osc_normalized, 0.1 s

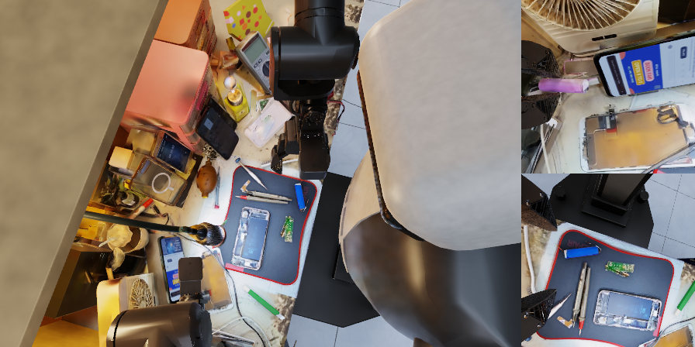R 169 -100 122, -7 30 -95, 97 26 1, 75. L 334 317 54, 19 24 -95, -92 -29 -25, 19. Camera 207 107 884, 6 -23 -97, -97 -25 0

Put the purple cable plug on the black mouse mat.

[0.000, 0.000, 0.000, 0.000, 0.000, 0.000, -0.63, -0.078, -0.025, 0.009, -0.004, 0.009, -0.011, 0.90]
